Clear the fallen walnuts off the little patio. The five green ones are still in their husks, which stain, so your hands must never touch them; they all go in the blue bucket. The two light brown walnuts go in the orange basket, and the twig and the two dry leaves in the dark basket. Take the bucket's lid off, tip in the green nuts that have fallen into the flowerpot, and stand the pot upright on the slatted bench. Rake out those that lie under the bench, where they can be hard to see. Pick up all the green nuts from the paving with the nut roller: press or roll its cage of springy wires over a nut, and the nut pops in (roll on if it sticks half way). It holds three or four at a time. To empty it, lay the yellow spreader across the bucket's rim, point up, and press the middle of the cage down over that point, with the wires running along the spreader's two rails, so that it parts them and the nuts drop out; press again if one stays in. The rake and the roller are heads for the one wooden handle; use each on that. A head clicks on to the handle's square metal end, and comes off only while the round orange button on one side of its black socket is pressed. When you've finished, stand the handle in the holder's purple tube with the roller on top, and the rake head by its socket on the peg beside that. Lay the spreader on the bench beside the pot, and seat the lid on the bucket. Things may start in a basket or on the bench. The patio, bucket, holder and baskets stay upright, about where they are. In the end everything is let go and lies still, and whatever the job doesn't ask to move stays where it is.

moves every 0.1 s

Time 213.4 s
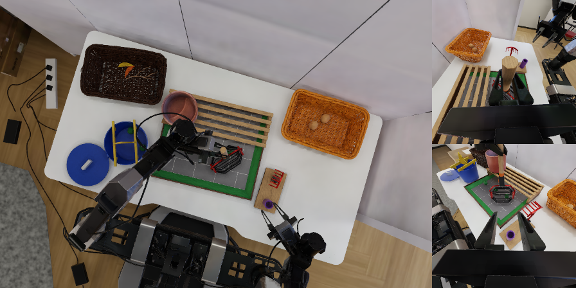C588 R541804208448538577583501555043 L510799253593528477480487403019

L497480505
L498466501500499500490
L497454500502499499490
L479457500505495501490
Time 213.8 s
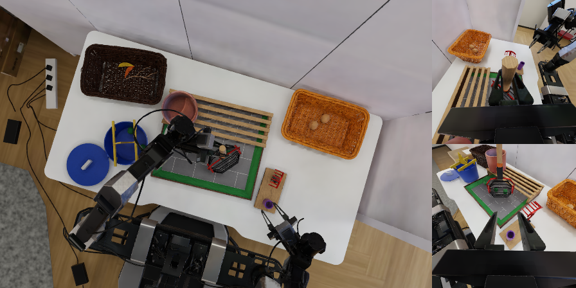C588 R541804208448538577583501555043 L508789253593530478481486403019

L463464501508491503490
L452483501507489504490
L452498500506489504490
L465512499504493504490
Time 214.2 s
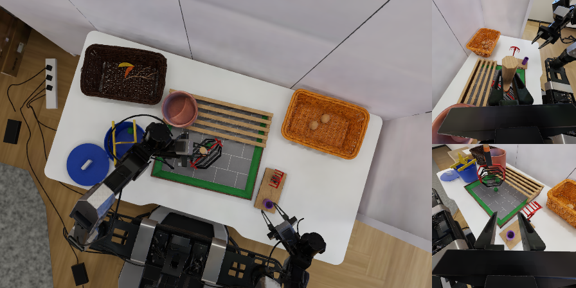C588 R541804208448538577583501555043 L492783253593536493495495400019

L478515499502496503490
L490509500
L496502500
L499497501
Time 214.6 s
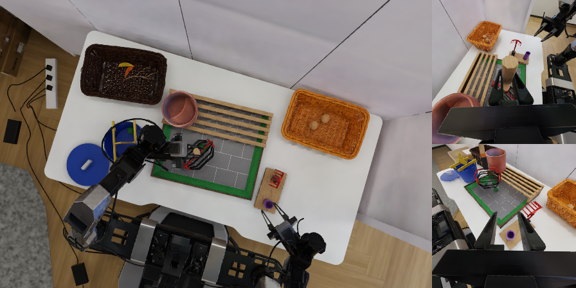C588 R541804208448538577583501555043 L488787253592538495497495400019

L499496501
L499497501
L499497501
L499498501
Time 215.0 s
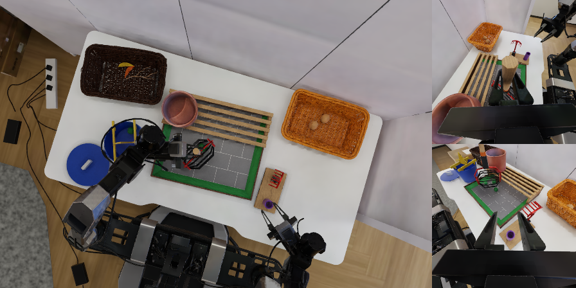C588 R541804208448538577583501555043 L488786253592538496497496400019

hold
hold
hold
L506504496505505503490
L512508492509511507490
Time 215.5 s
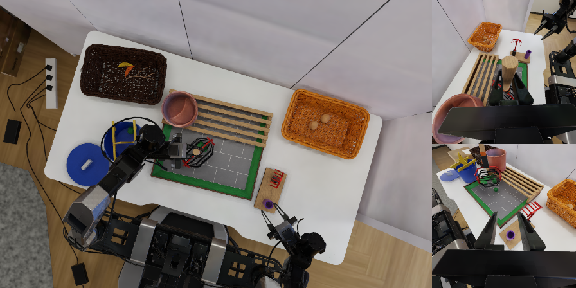C588 R541804208448538577583501555043 L488787253591540495493502400019

L516514489508513508490
L518519488507513508490
L512521492503507505490
L506519496
